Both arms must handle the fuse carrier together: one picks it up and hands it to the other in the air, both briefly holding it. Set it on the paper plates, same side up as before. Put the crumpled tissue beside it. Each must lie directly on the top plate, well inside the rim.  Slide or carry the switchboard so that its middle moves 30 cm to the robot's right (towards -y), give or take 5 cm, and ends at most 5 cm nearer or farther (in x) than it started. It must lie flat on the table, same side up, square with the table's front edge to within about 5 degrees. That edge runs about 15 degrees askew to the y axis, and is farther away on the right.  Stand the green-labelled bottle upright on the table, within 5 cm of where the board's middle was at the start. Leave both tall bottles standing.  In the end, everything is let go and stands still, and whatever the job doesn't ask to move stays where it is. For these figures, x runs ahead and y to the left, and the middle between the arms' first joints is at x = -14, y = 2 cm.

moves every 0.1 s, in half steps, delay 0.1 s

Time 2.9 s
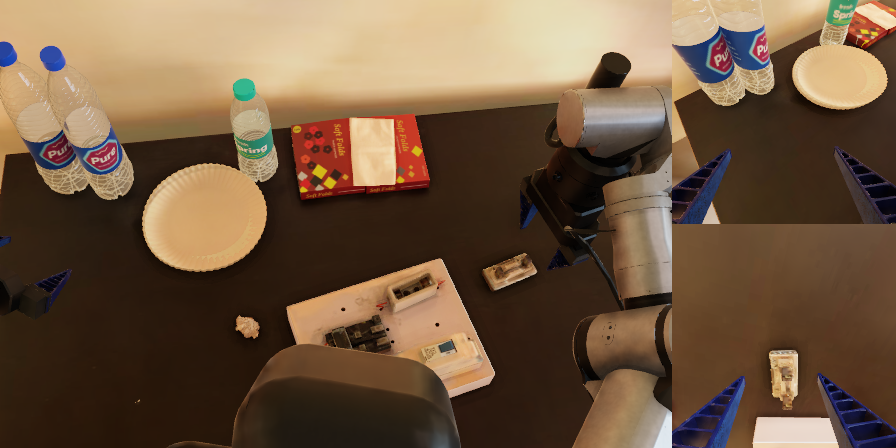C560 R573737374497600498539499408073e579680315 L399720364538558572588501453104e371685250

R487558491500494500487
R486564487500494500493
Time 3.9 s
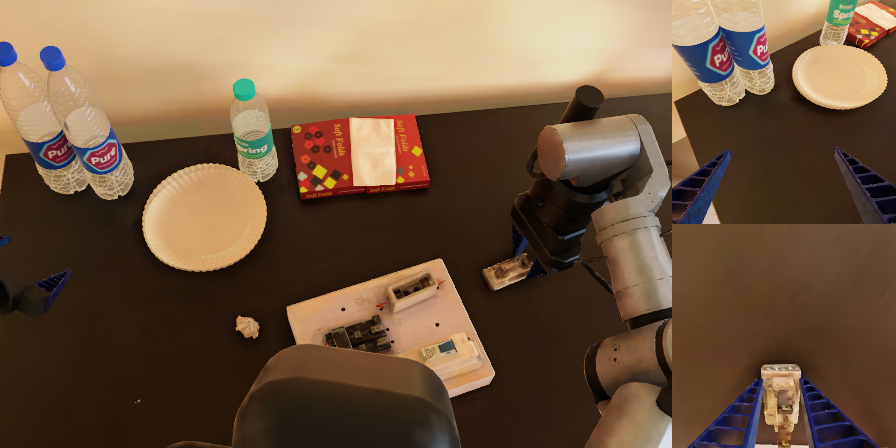C560 R571749372497600498542499409036e583686313 L399720364538558572588501453104e371685250

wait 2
L523500503500508500472
L544498504501514498472
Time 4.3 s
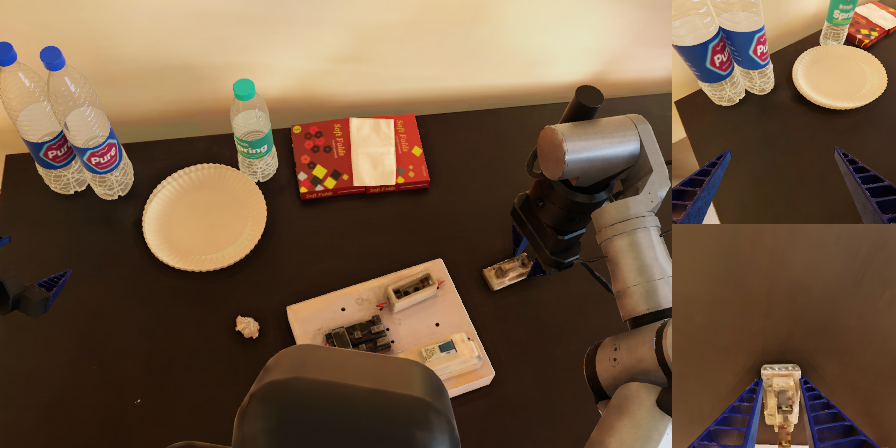C560 R571749372498600498542499409036e583686313 L400720364539558571587501451091e371685250

R500478500 L561498504501520496485
R500456500500504500490 L565498505501522498500
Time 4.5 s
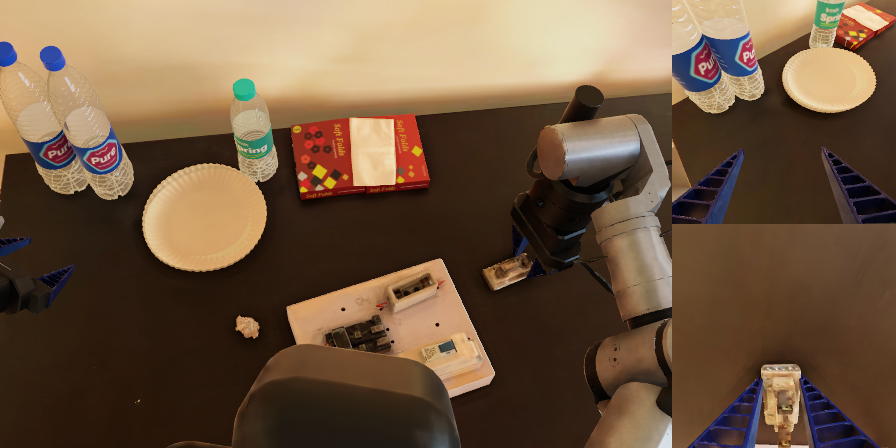C560 R571748371498600497542499409036e583685313 L406720365545557568583500445077e371685253

R500440502502506500490e506454501 L567498506501522498500
R499434502502506501490e506448501 L567498504501522496500
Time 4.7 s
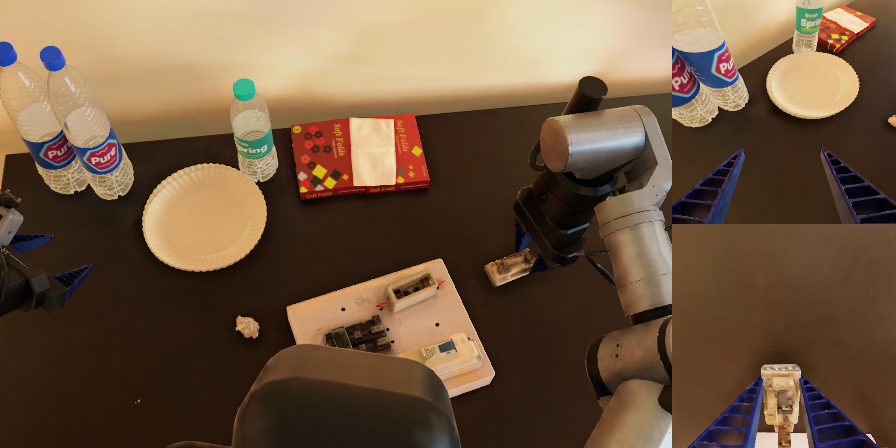C560 R570742371496600497540499408036e583681313 L413720365551557565579500438077e370685256

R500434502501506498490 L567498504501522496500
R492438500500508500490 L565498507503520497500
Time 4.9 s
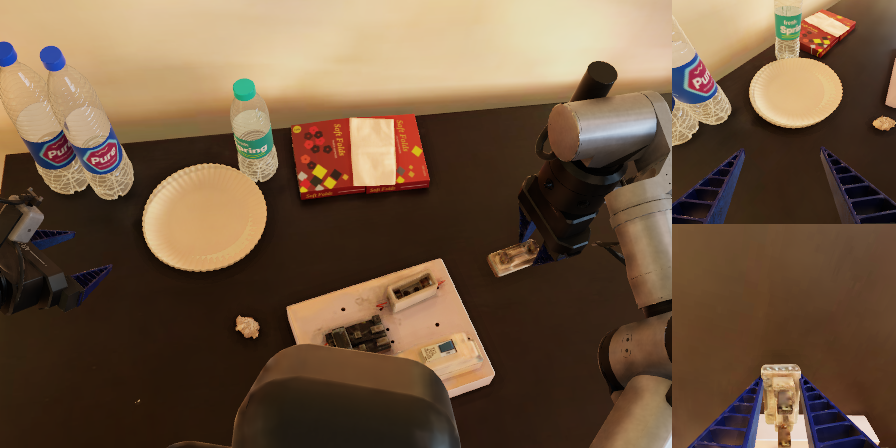C560 R570735372497600498538499407033e583676313 L420720365557556560573499432077e369685260

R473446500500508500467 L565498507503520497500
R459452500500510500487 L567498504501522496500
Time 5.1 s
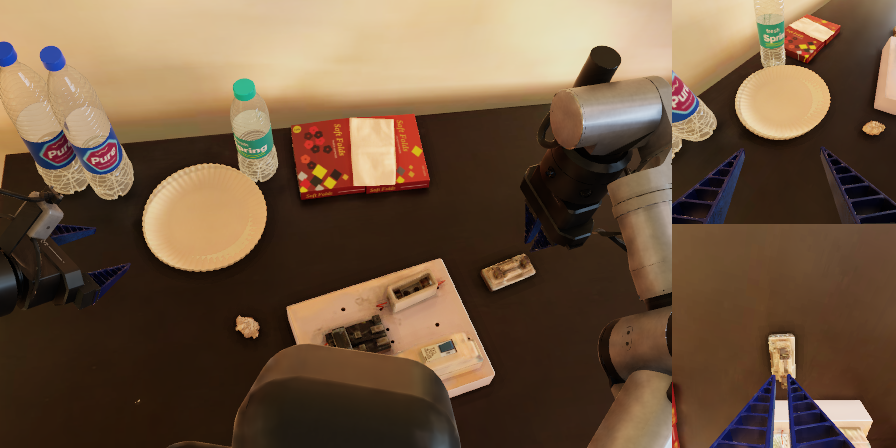C560 R568729371498600498534499406000e582673314 L427719366562554557568499427077e369684264

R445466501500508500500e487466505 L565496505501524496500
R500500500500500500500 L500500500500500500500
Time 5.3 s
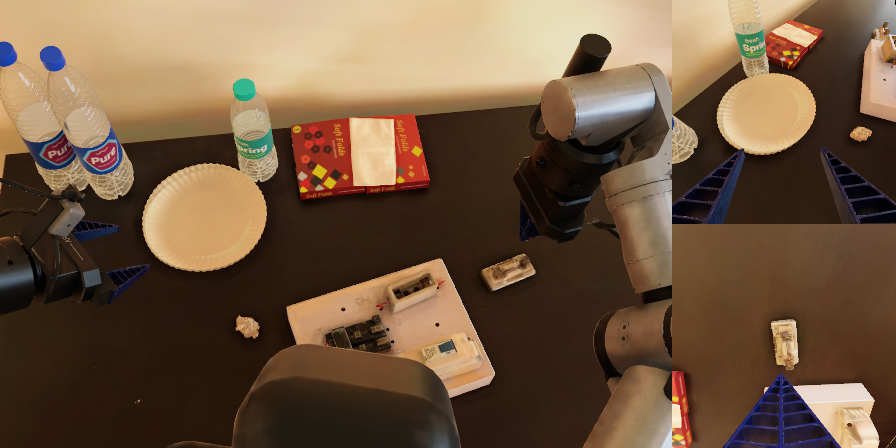C560 R561725371496600498530499405000e581671314 L434719366568553551561498421077e368684267

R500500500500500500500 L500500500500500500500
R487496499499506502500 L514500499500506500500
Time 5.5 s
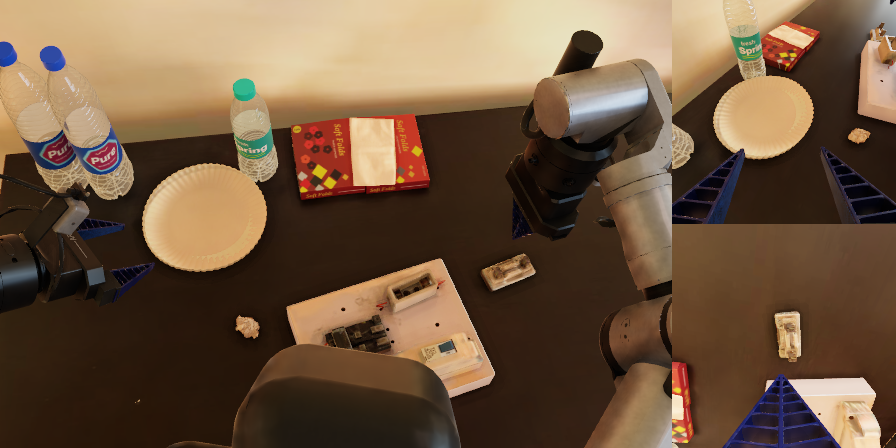C560 R564726371497600498529499404000e581669314 L433719366567553552562498422077e368683268

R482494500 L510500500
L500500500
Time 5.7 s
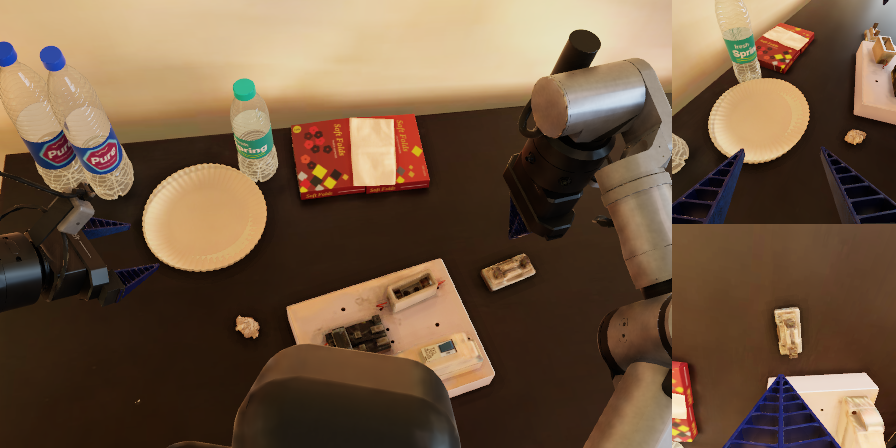C560 R561725372496600498530499405000e581669314 L434719366568553551561498421077e368683268

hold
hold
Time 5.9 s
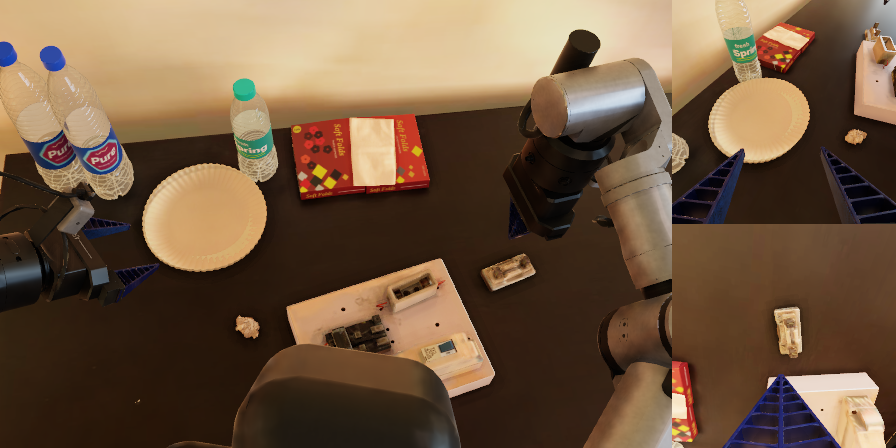C560 R561725371496600498530499405000e581669314 L434719366568553551561498421077e368683269

R515516501500498500540
R527532502500496500540
R521524501500500500540
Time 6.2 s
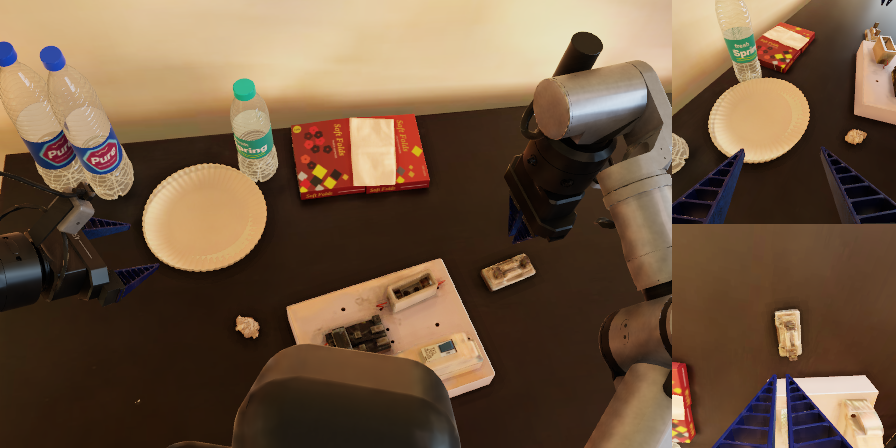C560 R564728372496600498532499405031e581670314 L434719366568553551561498421077e368683269

R518522500500500500540
R521524503500498500528e511492493
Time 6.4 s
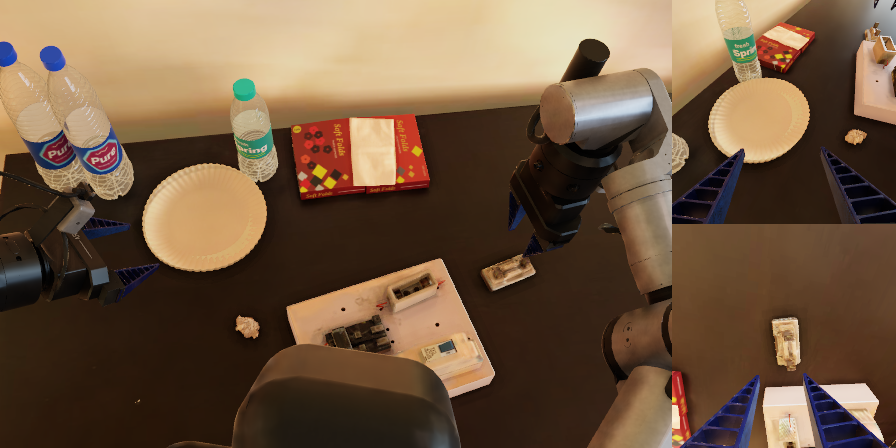C560 R565730372495600498532500405060e582671313 L434719366567553551561498421077e368683269

R523524501500498498512e509490494
R521514501
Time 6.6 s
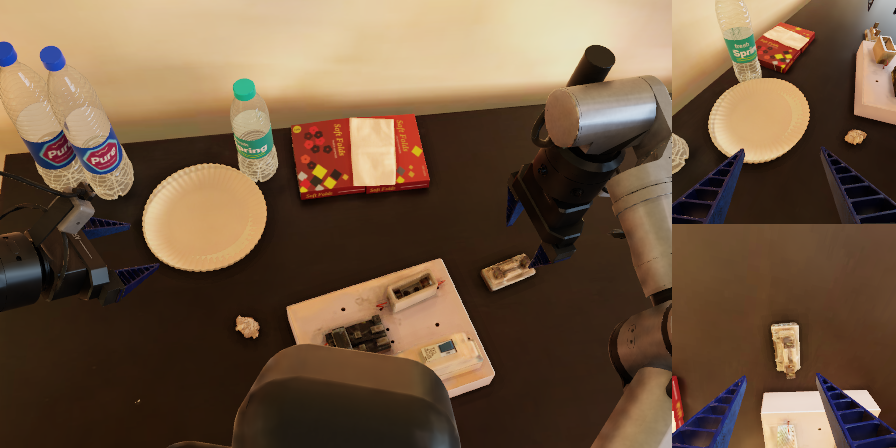C560 R568733372496600498533499405071e583670313 L434719366568553551561498421077e368683269

R508508500
R506510501500496500500
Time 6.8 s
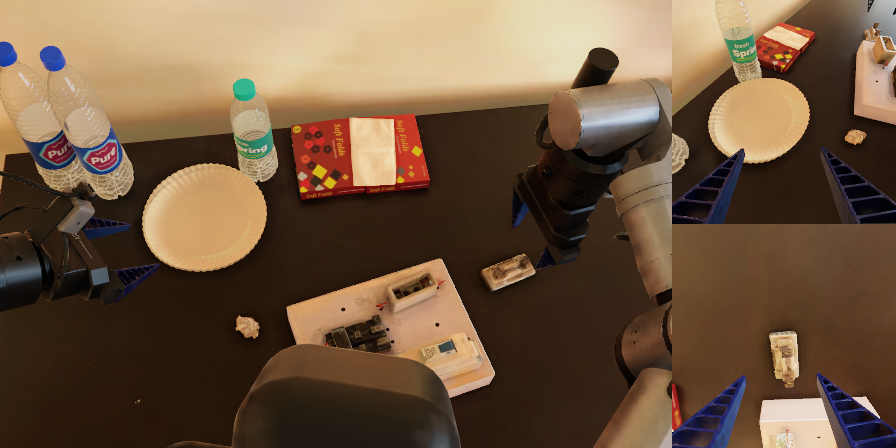C560 R568733372496600498533499405071e584670313 L434719366568553551561498421077e368683269

R508510500
R508510500500498498500e501490498
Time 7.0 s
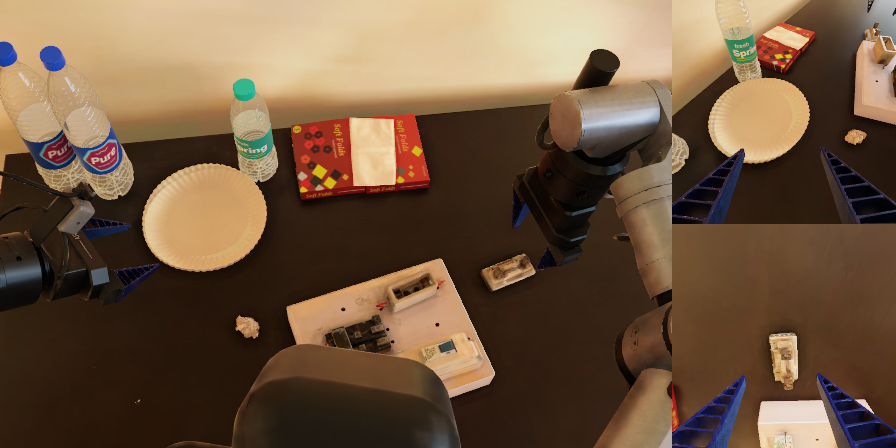C560 R569734372496600498534499406071e584670313 L434719366567553551561498421077e368683269

R509510502500496498500e501488498
R513506503
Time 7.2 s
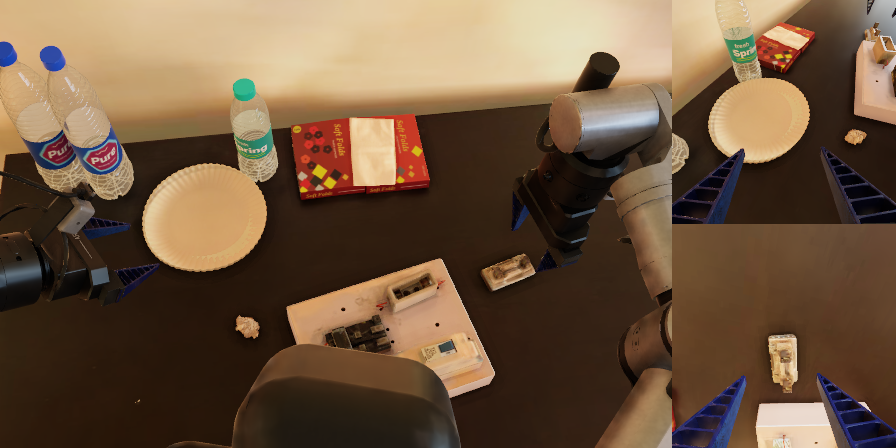C560 R570735372496600497536499407071e584670312 L434719366567553551561498421077e368683269

R509508502502498500500
R506508501502496500500
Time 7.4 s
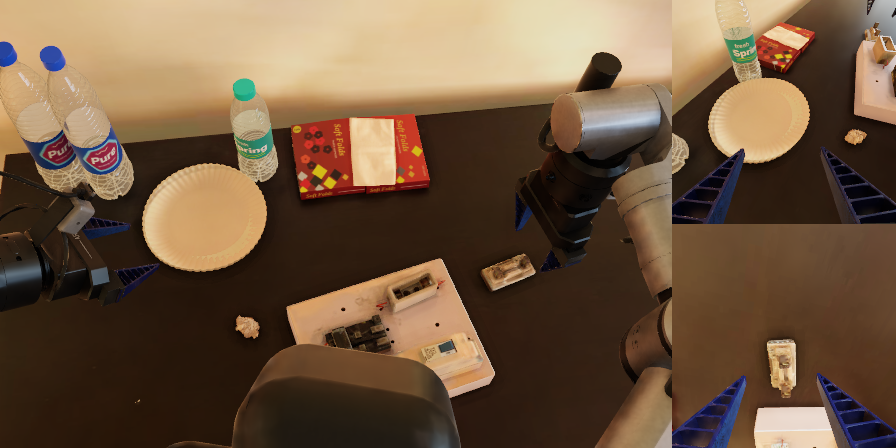C560 R570736372497600498536499407071e584669312 L434719366567553551561498421077e368683269

R506510499500496500500
R506510501500496500500
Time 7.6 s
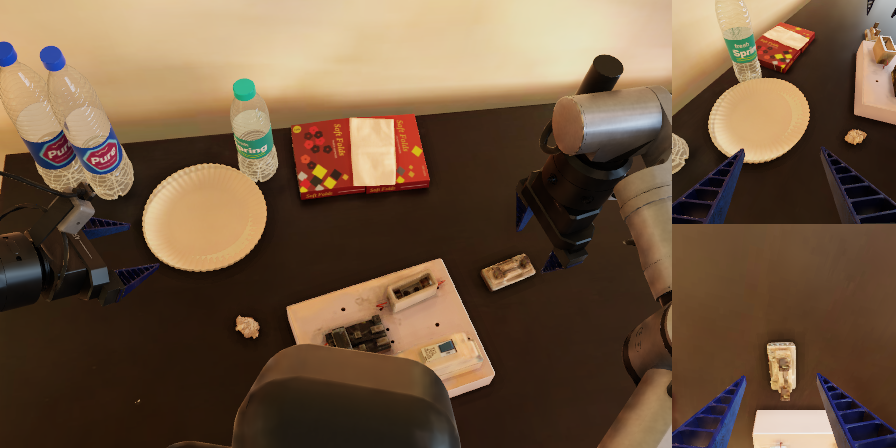C560 R571736372497600498538499407071e584670312 L434719366567553551561498421077e368683269

R506506501
R502504501e498492500
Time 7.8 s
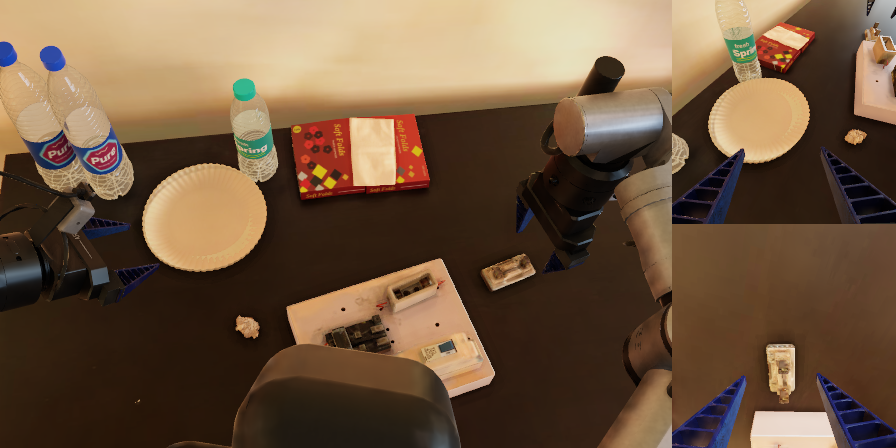C560 R571737372496600498539499408071e584670312 L434719366567553551561498421077e368683269

Re498490500
R506500501
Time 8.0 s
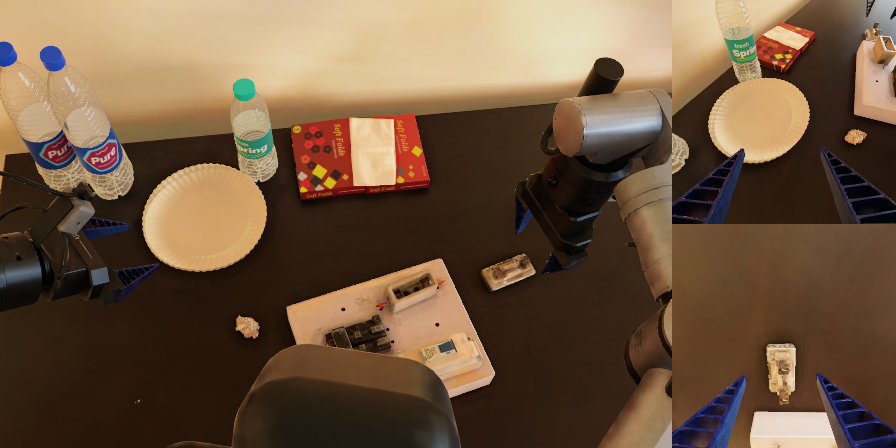C560 R571737372496600498539499408071e584669312 L434719366567553551561498421077e368683269

R504500501
hold
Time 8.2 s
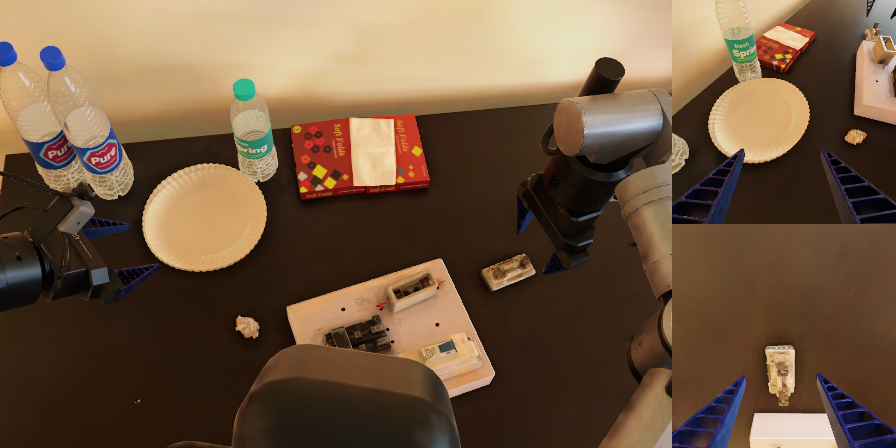C560 R572737372497600498538499408071e584669312 L434719366567553551561498421077e368683269

hold
hold
R496530501500500500489
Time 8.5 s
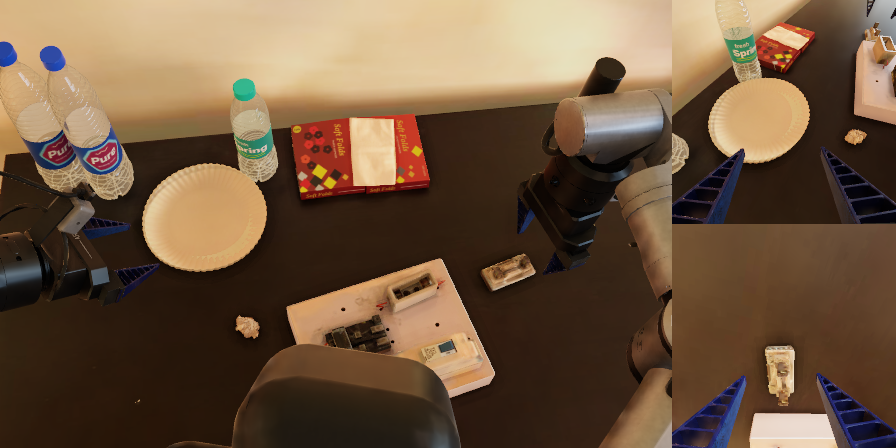C560 R572737372497600498539499408071e584669312 L434719366567553551561498421077e368683269

R491558498500500500489
R492564492498500499493
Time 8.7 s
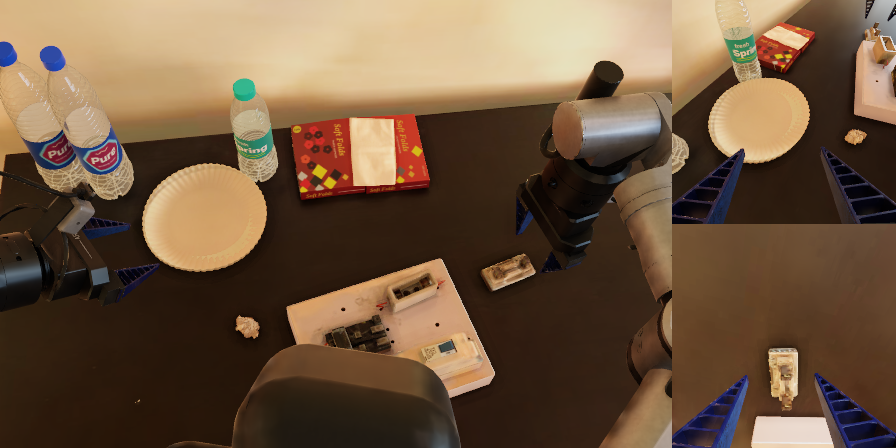C560 R571743372496600498538500408062e585671312 L434719366567553551561498421077e368683269

R495542495
R497528497
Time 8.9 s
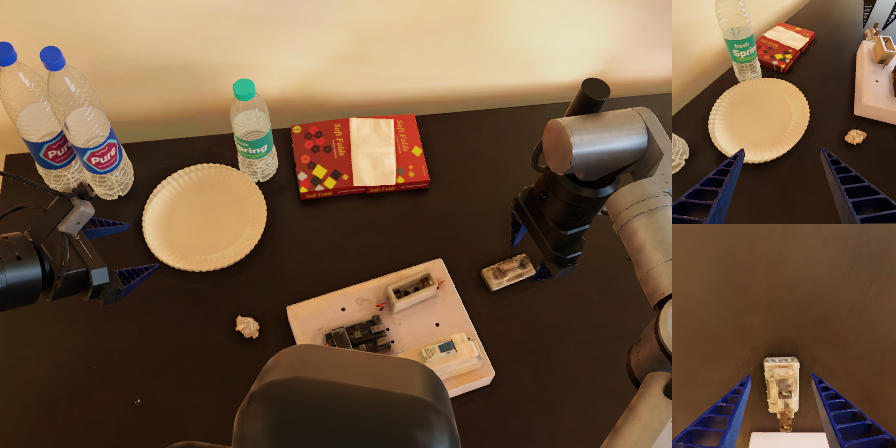C560 R570747372497600498538499408061e585673312 L434719366567553551561498421077e368683269

R500514498500500500460
R500506498500500500460
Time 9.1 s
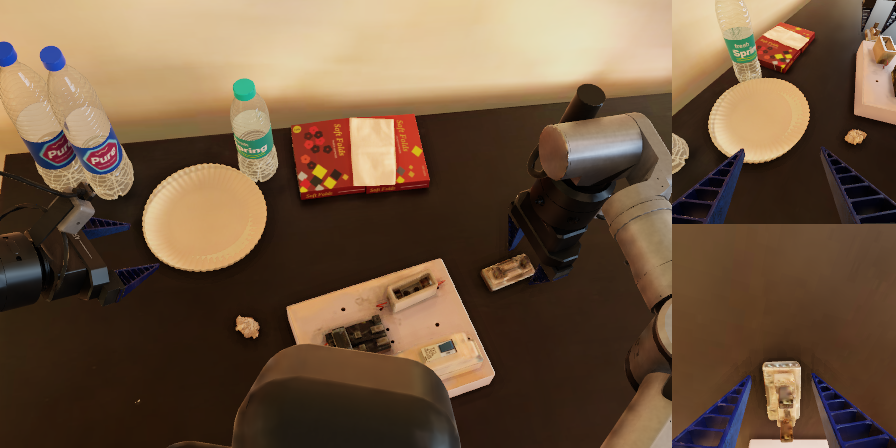C560 R570749371496600498538499408046e585674312 L434719366567553551561498421077e368683269

R500502500500500498460
R502502500500500498465
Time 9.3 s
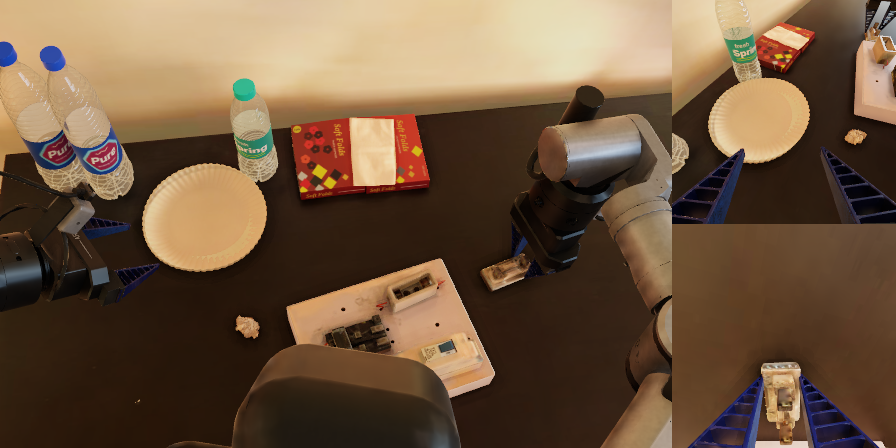C560 R570749371497600498538499408036e585674312 L434719366567553551561498421077e368683269

R502502500500500500465
R501502498500500500465
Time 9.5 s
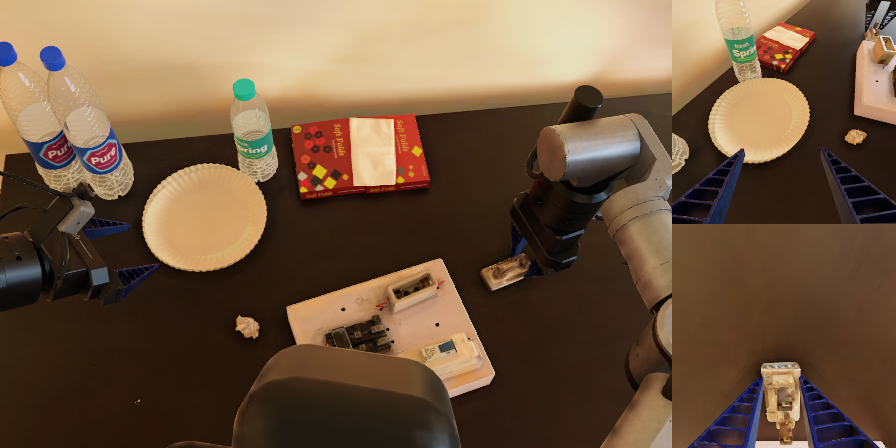C560 R570749371497600498538499408036e585674312 L434719366567553551561498421077e368683269

R502478500 L515500502501506498500
R502454500500504500490 L530500503501510498500
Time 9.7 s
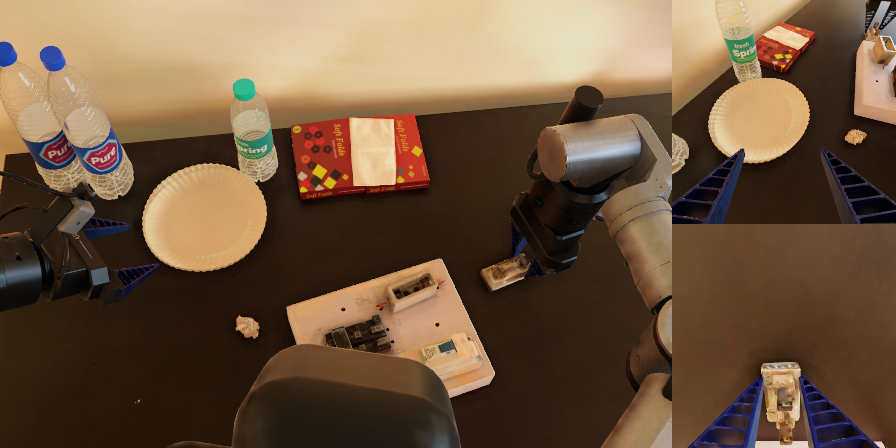C560 R570748371497600497539499408036e585673312 L436719366569553550560499420077e368683270

R500434502502506500490 L540500505501512498500
R500430502502506500490 L547498505501516498500
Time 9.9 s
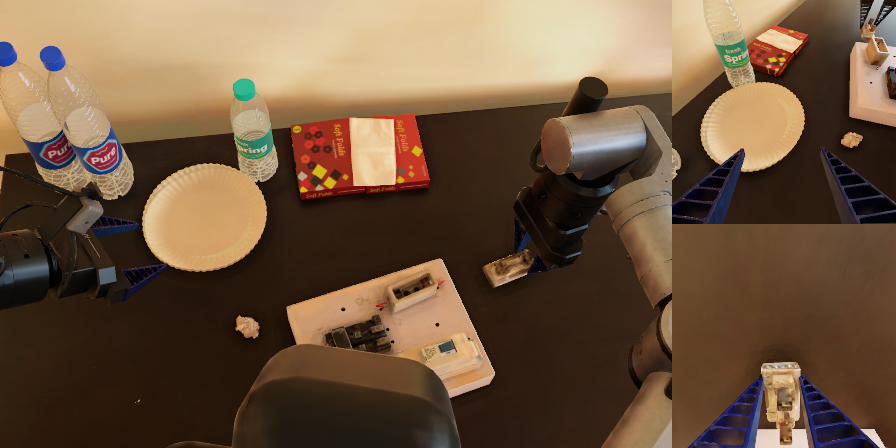C560 R570741371497600498536499407036e585670311 L440719367571552547556499417077e368682273

R488430503500506500490 L547498505501516498500
R482432502500508500490 L545498505501514498500
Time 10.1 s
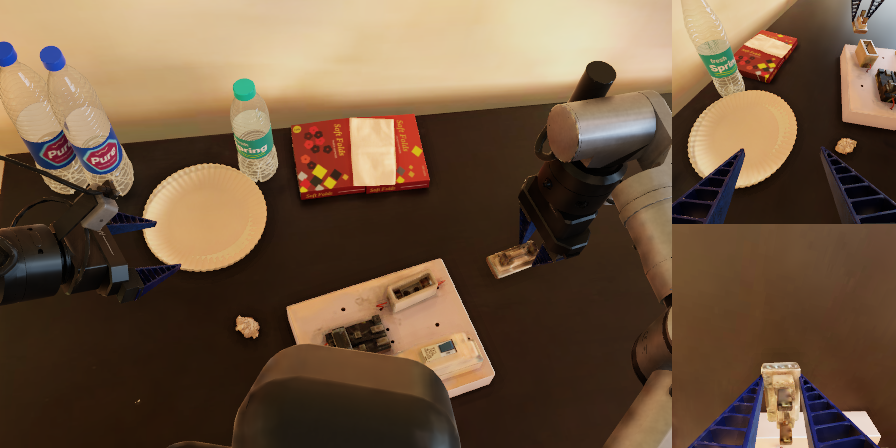C560 R570734371498600497534498406036e584667312 L445718367575551543551499414077e368681277

R461444501502510501490 L547498505501516496500
R449456500502510501490 L547498505501516496500e507510544
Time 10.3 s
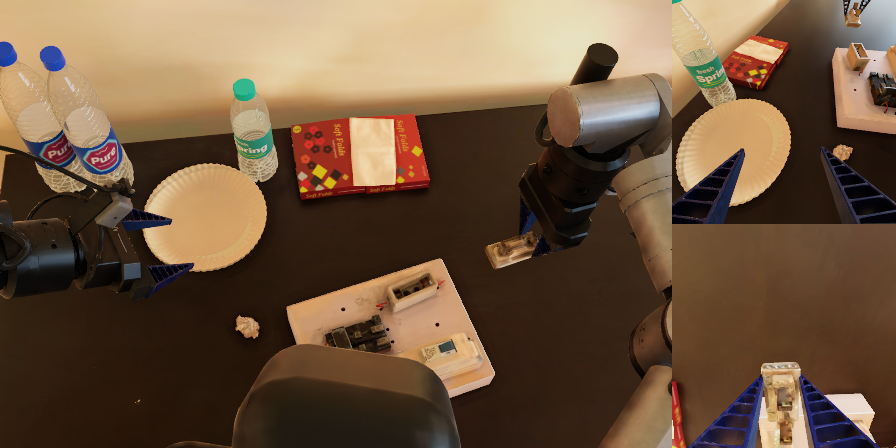C560 R566728371497600498529499404036e583664312 L450718367578550538545498411077e369680281

R438472499500506500490 L545500507500514498500e509518545
R430484499500506500490e475478508 L548498505501516498500
